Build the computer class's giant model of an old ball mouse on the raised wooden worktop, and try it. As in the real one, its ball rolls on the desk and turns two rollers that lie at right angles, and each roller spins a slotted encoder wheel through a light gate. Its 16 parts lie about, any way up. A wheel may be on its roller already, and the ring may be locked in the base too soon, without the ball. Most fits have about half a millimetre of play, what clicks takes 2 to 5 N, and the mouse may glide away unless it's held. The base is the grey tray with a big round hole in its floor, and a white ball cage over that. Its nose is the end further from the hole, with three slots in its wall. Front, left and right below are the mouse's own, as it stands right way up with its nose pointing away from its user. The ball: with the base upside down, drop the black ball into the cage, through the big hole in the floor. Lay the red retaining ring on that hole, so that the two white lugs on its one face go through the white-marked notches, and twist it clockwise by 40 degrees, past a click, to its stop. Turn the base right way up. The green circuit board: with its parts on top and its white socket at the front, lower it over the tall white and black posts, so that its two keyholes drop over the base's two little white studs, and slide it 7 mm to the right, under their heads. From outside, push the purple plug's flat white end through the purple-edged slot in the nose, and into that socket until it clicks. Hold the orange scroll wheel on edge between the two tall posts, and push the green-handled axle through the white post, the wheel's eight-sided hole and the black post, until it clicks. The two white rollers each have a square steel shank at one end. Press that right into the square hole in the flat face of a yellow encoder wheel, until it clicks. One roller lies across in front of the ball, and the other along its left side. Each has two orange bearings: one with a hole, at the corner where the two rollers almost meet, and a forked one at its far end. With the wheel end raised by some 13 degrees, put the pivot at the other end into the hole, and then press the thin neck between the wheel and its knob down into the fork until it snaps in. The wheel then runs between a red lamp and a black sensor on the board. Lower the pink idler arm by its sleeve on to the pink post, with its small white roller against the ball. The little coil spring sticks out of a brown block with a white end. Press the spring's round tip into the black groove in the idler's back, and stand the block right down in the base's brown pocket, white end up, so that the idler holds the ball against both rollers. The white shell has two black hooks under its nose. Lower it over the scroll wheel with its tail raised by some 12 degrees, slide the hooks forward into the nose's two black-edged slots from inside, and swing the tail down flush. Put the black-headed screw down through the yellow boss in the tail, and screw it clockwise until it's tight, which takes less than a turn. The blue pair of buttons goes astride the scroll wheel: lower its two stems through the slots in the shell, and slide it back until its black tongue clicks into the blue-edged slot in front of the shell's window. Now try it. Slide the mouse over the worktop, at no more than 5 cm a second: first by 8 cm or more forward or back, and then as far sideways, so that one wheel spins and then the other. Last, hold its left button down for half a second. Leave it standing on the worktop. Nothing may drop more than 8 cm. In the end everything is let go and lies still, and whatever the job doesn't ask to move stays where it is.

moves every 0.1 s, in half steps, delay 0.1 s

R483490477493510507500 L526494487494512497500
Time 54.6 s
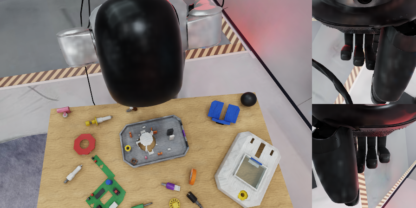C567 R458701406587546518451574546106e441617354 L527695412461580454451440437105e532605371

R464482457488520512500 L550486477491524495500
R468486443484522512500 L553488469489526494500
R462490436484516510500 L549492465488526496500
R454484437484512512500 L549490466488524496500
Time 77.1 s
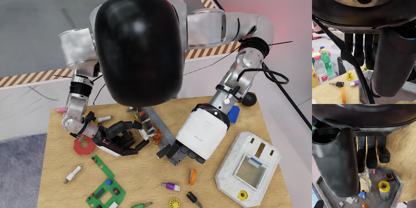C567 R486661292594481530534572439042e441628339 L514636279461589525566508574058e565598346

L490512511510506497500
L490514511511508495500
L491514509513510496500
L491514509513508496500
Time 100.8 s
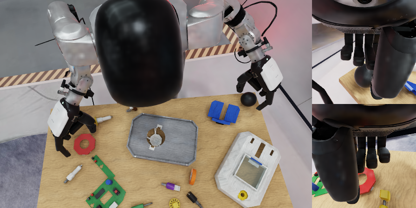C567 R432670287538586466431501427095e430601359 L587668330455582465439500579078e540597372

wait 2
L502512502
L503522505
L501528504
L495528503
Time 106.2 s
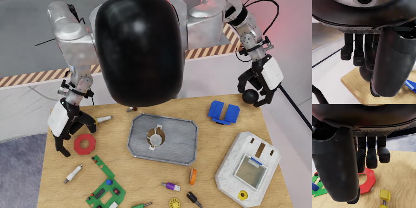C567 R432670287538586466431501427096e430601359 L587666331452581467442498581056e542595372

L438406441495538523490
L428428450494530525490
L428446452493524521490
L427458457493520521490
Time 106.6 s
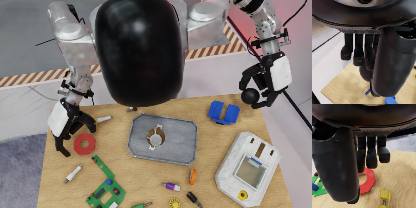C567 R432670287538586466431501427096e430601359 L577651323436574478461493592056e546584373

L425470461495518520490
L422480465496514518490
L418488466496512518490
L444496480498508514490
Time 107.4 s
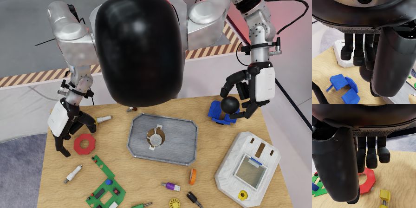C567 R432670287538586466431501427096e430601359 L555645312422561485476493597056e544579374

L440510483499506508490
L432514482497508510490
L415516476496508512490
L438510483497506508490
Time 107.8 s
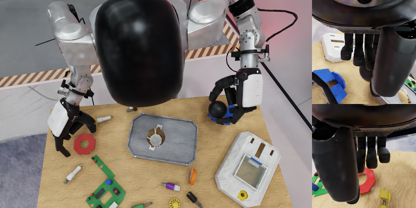C567 R432670287538586466431501427096e430601359 L545646309419557487480493598056e542581375

L434512483499508508490
L426512478497508508490
L411516473495510509490
L432510482497508508490
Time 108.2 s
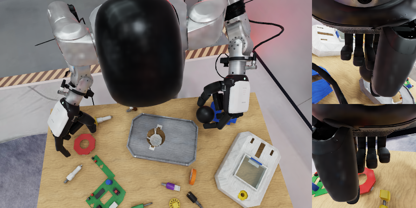C567 R432670287538586466431501427096e430601359 L535648305417554489484495598056e540584375

L432510482497510506490
L420510479497512506490
L405512471495514505490
L428506482495512503490
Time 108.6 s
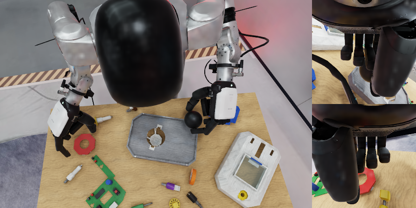C567 R432670287538586466431501427096e430601359 L525650301416553491487496599056e538589376

L426504482496514501490
L416502476496518501490
L401500468494520501490
L397496469496524499490
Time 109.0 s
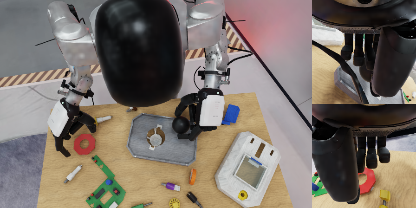C567 R432670287538586466431501427096e430601359 L515653297416554496494498600056e535596374

L397492469496526497490
L422488477496520499490
L434486483496518497490
L436486481494520497490e469542477
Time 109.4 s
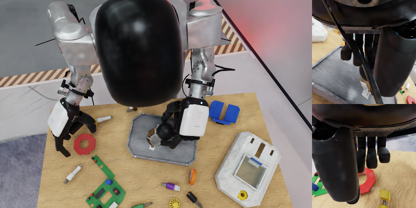C567 R432670287538586466431501427096e430601359 L503654293418557505505497600056e532605371

L446498482494516499490
L461508489494512503490
L470516500495510503490
L470502496495506505490
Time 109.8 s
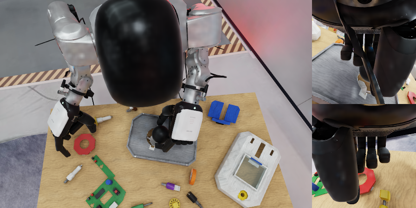C567 R432670287538586466431501428096e430601359 L500657292420560510510497599056e529609368

L471494492493506507490
L471494490493506507490
L471496490493506507490
L471496490493506507490
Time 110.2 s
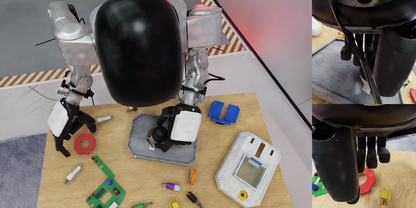C567 R432670287538586466431501428096e430601359 L500661292420559510510496599056e530610368

L471496492493506507490
L473500492493506505490e489508494
L475496492495504505490e486508496
L478494495495504503490
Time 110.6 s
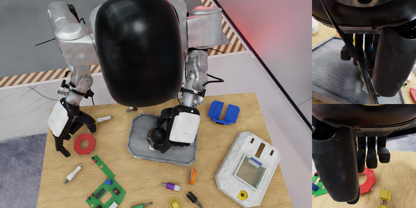C567 R432670287538586466431501428096e430601359 L498662292419558510511498599056e530611367

L480490495496504501490
L480488495
L480488495
L480488495
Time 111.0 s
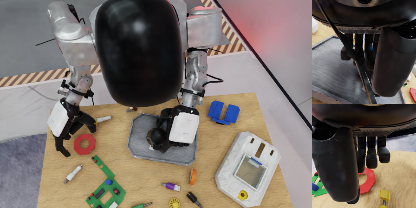C567 R432670287538586466431501428096e430601359 L498663292420559510511499599056e529611367

L480488495497504504490
L482488496497504504490
L486490496
L491492495
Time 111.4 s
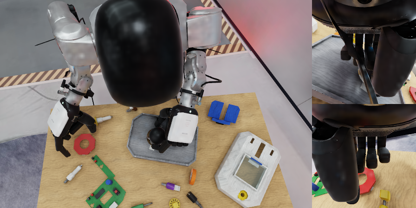C567 R432670287538586466431501428096e430601359 L497663292420559511512498599057e529611367

L494496497
L496498499
hold
hold
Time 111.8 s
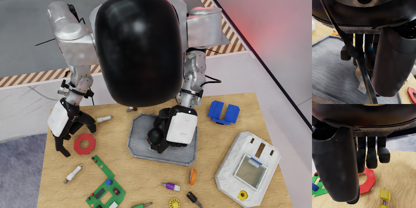C567 R432670287538586466431501428096e430601359 L496662291419558511513499599057e529611367

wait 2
L502508500
L504514501
L504514503500500500514
L504510503
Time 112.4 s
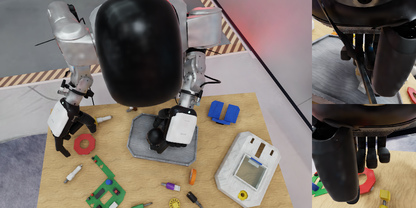C567 R432670287538586466431501428096e430601359 L496663291419558511513500599057e529612367

L504504501
L504502501500498500494
L504504503502498500494
L504504503
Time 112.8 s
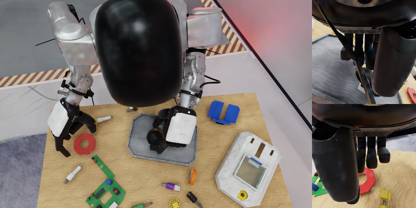C567 R432670287538586466431501428096e430601359 L496663291419557510513501599058e529612367

L504504503
L504504503
L502504502
L502502500500500500512
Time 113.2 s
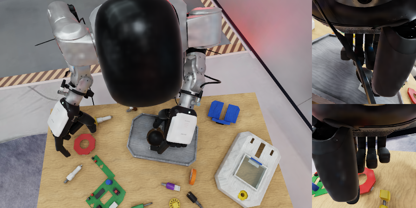C567 R432670287538586466431501428096e430601359 L496663291419557510512501599058e529612367

L500502500500500500512
L500500500500500500506
L500498500500500500505
L500498498500500500505
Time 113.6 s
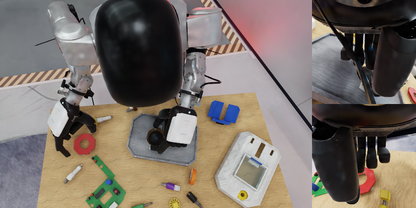C567 R432670287538586466431501428096e430601359 L496663291419557510512500599059e529612367

L500498498500500500505
L500498500500500500518
L500498500500500500517
L500498498498500500511
L500500500500500500506
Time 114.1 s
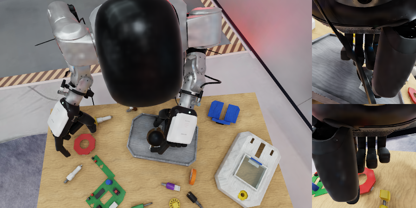C567 R432670287538586466431501428096e430601359 L496663291419557510512500599071e529612367

L500500500500500500505
L500500500500500500505
L504486501500502500505
L510468499500500500505
L529454498500500500505
L547450496500498500505
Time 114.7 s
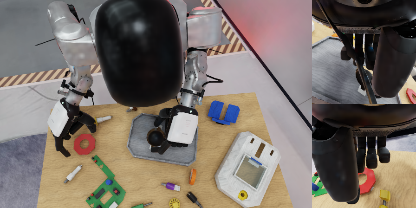C567 R432670287538586466431501428096e430601359 L497660291419557510513500599071e530611367

L537466497500500500505
L519482497500498500505
L506496499500498500505
L506500501500498500505
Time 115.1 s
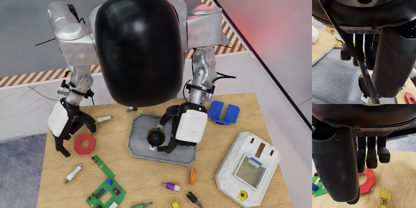C567 R432670287538586466431501428096e430601359 L502655290419557510513501599071e533610367

L504500501500500500505
L504500501500500500505
L502502500502500498505
L502502500502500498505
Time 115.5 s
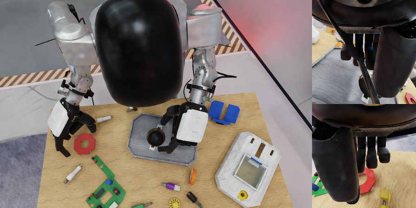C567 R432670287538586466431501428096e430601359 L503655290419557510512501599071e533609368

L502502502500500498505
L500500500500500500505
L498498498498500500505
L500500500500500500505
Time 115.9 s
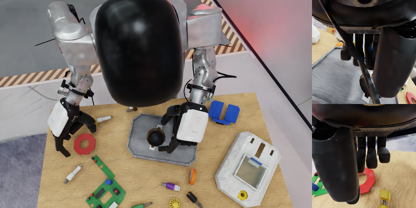C567 R432670287538586466431501428096e430601359 L503655291419558510512500599071e533609368

L500500502500500500505
L500500500500500500505
L498500500500500500505
R500512500503502505500 L500500500500500500505
R498522500505502507500 L500500500500500500505
R498524502505502507500 L500500498500500500505
R495524505505502507500 L498498498500500502505
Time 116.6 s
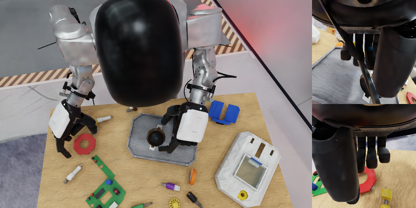C567 R432672287536587466431501428096e430603358 L503655291419558510512500599071e533609368

R497520504503502505500 L500500500500500500505
R498520502 L500500502500500502505
R499516504 L500500500500500500505
R500516502 L500500498500500500505
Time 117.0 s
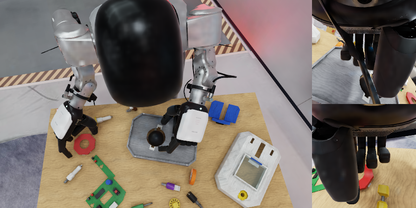C567 R431675287534588468430501429097e431606357 L503655291419558510512500599072e533609368

R502514498 L502502500500500500505
R502514498 L502502502500500500505
R502510500 L500502500500500500505
R502506500 L500500500500500500505
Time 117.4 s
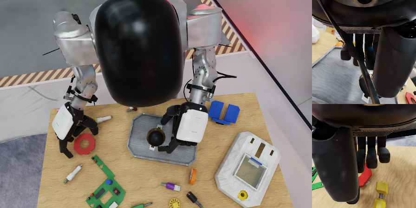C567 R431678287533589468430501429097e431607357 L503655291419557510512500599072e533609368

R502502498500500500460 L502500500500500500505
R504500499500500500460 L502502502502500500505
R502500498500500500475 L500500500500500500505
R502500498500500500484 L500500500500500500505
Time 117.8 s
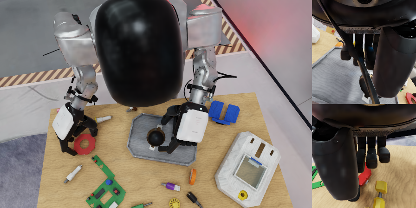C567 R431678287533589468430501429074e431607357 L503655291419557510512500599072e533609368

R502500498500500500484 L500500500500500500505
R502500498500500500484 L500500500500500500505
L500500500500500500505
L500500500500500500505
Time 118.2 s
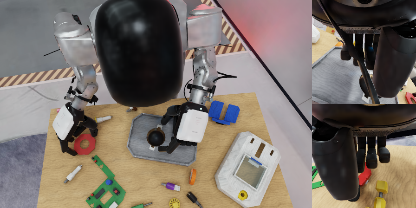C567 R431678287533589468430500429074e431607357 L503655291419557510512500599072e533609368

L500500500500500500505
L500500500500500500505
R500488500 L500500500500500500505
R500476500 L500500500500500500505
R500466500 L500500500500500500505
R496462497 L500500500500500500505
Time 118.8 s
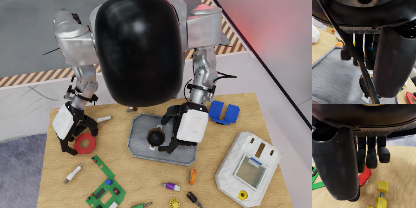C567 R432676287534589468430502429074e431606357 L503655291419557510512500599072e533609368

R494472497 L500500500500500500505
R494484497 L500500500500500500505
R494494497 L500500500500500500505
R494498499 L500500500500500500505
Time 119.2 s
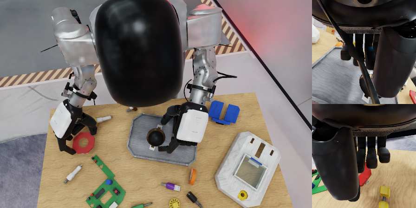C567 R432672287534588468430502429074e431604358 L503655291419557510512500599072e533609368

R494498499 L500500500500500500505
R494498499 L500500500500500500505
R496498499 L500500500500500500505
L500500500500500500505
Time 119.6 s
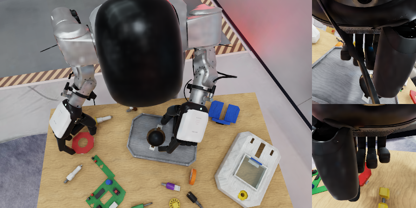C567 R432672287534589468430501429074e430604358 L503655291419557510512500599072e534609367

L500500500500500500505
L500500500500500500505
R517488480490486499490 L520506499505508497496
R534476460480474497490 L540510500507516495500
R548466448473466494490 L551514499511520493476
R552464447471464492490 L551514497511516495477
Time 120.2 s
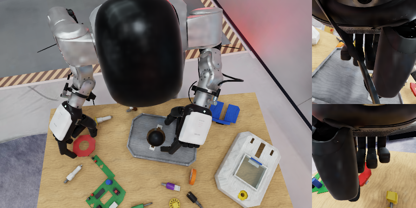C567 R435670283537586466437496422074e428603357 L506656291421559517519497598067e538610365

R555460451473464492490 L545514494513512496466
R557458451473462492490 L542514492513510496477
R559454456475462492490 L536514491515508494475
R559454456475462492490 L535514493515508494486
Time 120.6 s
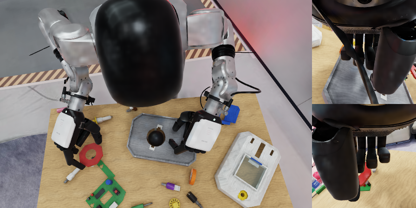C567 R444663275549579463456485411074e423602353 L513658290425559529529490595020e547612358

R560450458475462490490 L533514495523508491500
R562450462477460491490 L531514494530510490500
R563448466477460493490 L526510500536512489500
R565446469479460493490 L521510511540516489500
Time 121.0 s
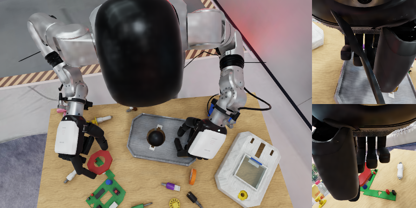C567 R454655269560572466478474406074e418601348 L516660289431558543536476590006e553614349

R566444473479460493490 L515506510527508492500
R566444477481460493490 L511504506515500496500
R565444483481460491490 L510502501504496499500
R565444485483458492490 L511498493
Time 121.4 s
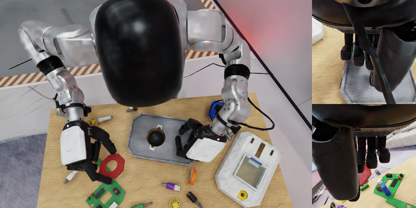C567 R466647265569567474501463407074e414601341 L517662291436553556541462583006e556614341

R564442489483458492490 L509498493
R564440493483460494490e490508456 L511498491
R563442499483460494490 L509498491
R563442501485460494490 L507498493
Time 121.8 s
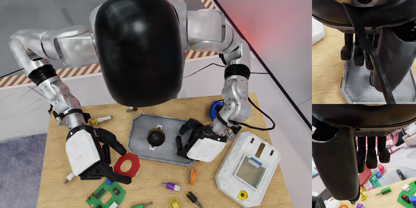C567 R478639265576564488525454415074e411602333 L518662291436553556540461583006e556614341

R563444509487458494490 L503498494
R561446511487460494490 L503498496
R558450518487458494490
R559452522488458496490
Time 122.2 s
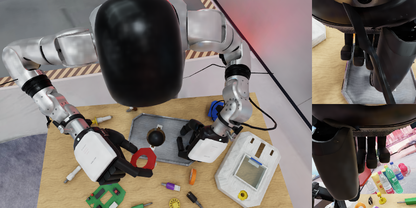C567 R489631267577563503546447429074e410602323 L519661290436554555539462584006e556614341

R556458530490458497490
R554462534490460497490
R547470541492458497490
R544476545492458499490
